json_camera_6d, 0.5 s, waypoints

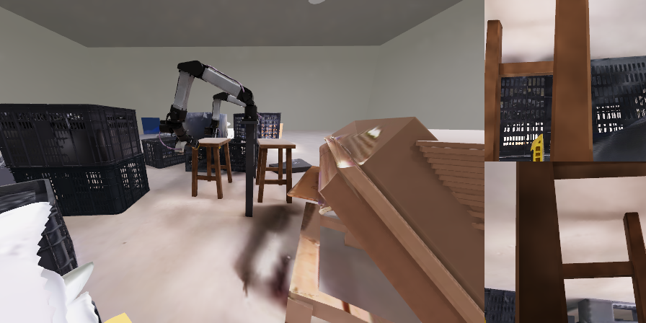R -264 -119 1382, -8 95 -32, 99 3 -17, 81. L -341 -89 989, 7 56 83, -99 -8 13, 82. Camera 545, 0 -97 -26
{"right": {"position": [-0.264, -0.119, 1.382], "rotation": [0.150, 0.324, 0.934, 0.986, 0.027, -0.167], "gripper": 0.081}, "left": {"position": [-0.341, -0.089, 0.989], "rotation": [-0.137, 0.826, -0.547, -0.988, -0.076, 0.132], "gripper": 0.082}}

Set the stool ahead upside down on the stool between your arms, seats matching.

{"right": {"position": [-0.287, -0.082, 1.353], "rotation": [0.069, 0.551, 0.832, 0.984, 0.100, -0.148], "gripper": 0.076}, "left": {"position": [-0.335, -0.052, 1.042], "rotation": [-0.150, 0.890, -0.430, -0.985, -0.097, 0.143], "gripper": 0.077}}
